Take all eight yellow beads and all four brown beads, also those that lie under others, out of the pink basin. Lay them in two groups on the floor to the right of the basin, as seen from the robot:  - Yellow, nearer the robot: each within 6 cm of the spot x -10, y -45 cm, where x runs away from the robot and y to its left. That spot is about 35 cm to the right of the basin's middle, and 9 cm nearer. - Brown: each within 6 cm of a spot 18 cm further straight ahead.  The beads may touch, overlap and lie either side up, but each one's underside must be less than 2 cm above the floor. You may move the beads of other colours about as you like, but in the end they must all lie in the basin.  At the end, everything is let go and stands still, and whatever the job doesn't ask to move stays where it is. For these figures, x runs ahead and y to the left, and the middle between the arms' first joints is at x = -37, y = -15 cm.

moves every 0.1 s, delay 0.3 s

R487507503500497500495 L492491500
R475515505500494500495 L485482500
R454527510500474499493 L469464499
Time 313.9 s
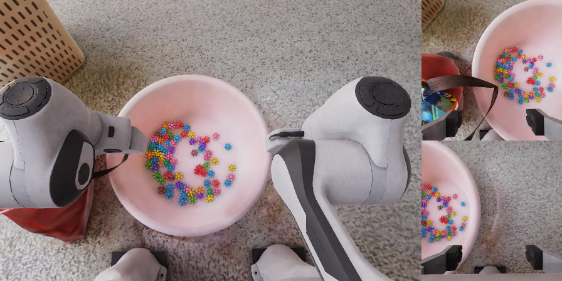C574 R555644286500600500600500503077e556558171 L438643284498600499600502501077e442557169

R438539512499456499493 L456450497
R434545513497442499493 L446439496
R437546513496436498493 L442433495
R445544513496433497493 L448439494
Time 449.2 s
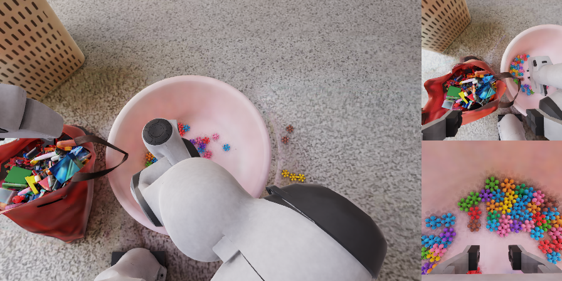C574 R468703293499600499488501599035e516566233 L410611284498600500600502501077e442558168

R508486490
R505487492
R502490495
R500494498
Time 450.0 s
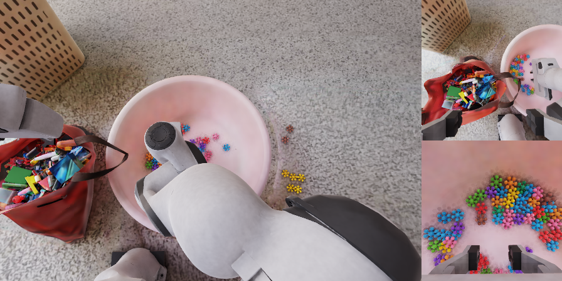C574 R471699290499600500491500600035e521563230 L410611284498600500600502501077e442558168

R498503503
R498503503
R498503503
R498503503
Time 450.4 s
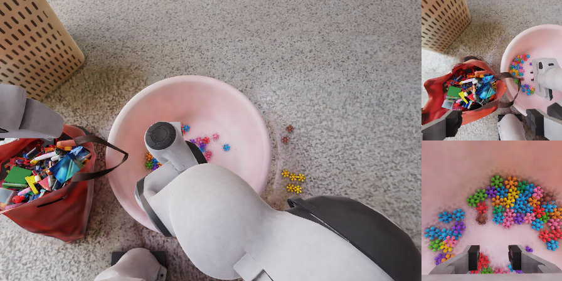C574 R471699290500600500491500600035e521563230 L410611284498600500600502501077e442558168

R498503503
R498503503
R498503503
R499502502
R499501501
R500500500
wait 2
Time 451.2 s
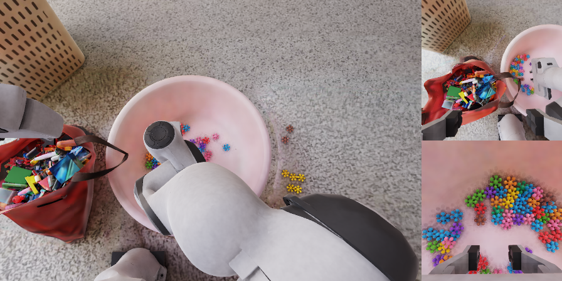C574 R471699290500600500490500600035e520563230 L410611284498600500600502501077e442558168

hold
R499504492500506503500
R497509484500513506500
R494520474501525511500
R493531467502534516500
R497537475503527512500
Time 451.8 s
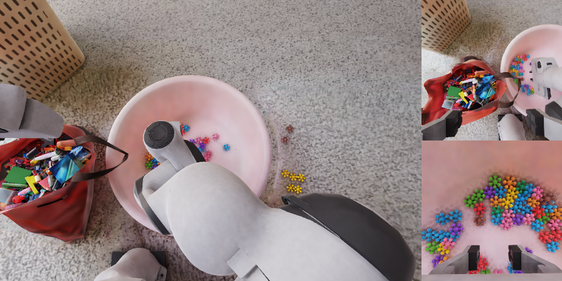C574 R470700290500600499493501600035e519564230 L410611284498600500600502501077e442558168

R502539486502517506500
R505533499502508502500
R503526505501505501500
R500517507502503502500
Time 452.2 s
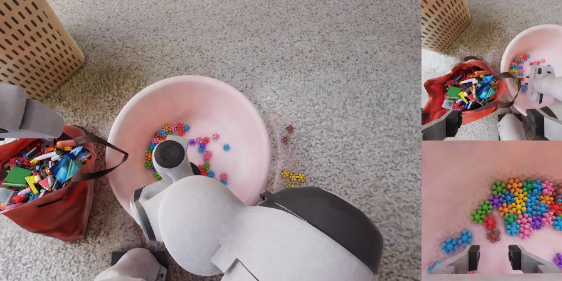C574 R467707281487599501519501598035e516566232 L410611284498600500600502501077e442558168

R498512506
R498507505
R500505504
R501503504
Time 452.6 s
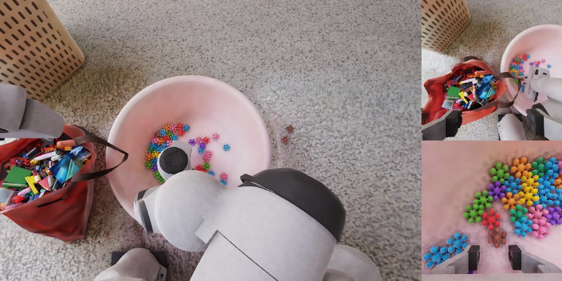C574 R467715281487599502525501597035e512571237 L410611284498600500600502501077e442558168

R502502504
R502501504
R502501504
R502501504
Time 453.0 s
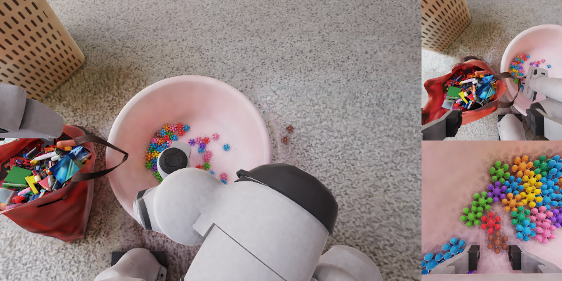C574 R467717281487599502525501597035e512572239 L410611284498600500600502501077e442558168

R502501504
R502501503
R502501502
hold
hold
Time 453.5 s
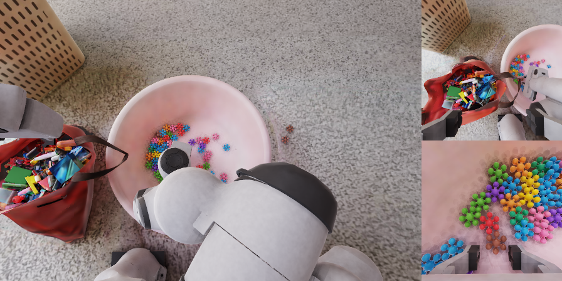C574 R467717281486599503526500597035e512572239 L410611284498600500600502501077e442558168

hold
hold
R500501500
R500502500
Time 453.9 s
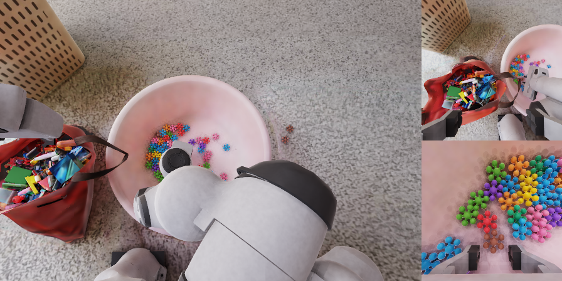C574 R467717282485599504525500597035e512573240 L410611284498600500600502501077e442558168

R500502500500500500495
R500502500500500500495
R500502500499500500493
R500501500499500500493
R500494500500500500493
R501486500500500500493
R504470499499500500495
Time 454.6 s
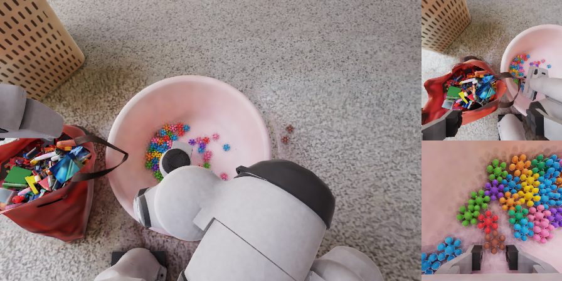C574 R467717282485599504525500597024e512573240 L410611284498600500600502501077e442558168

R508455498498500501495
R527440500495499503506
R545430501493499504500
R567430503493498504500
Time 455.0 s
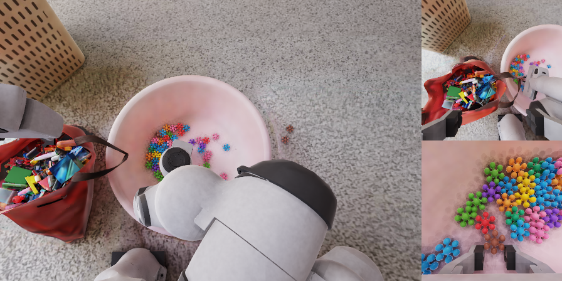C574 R467716283485599504525500597023e513572239 L410611284498600500600502501077e442558168

R581433506493499503500
R586439506495498500500
R585444504496498497500
R582448503499498493500
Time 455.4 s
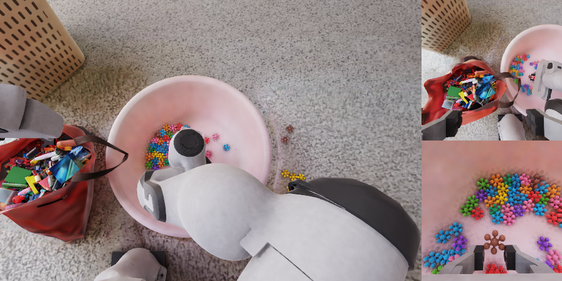C574 R476701288481598499525505597023e525562233 L410611284498600500600502501077e442558168

R580450502500499490500
R578451501501500488500
R577452501502501487500
R566458499502502488500
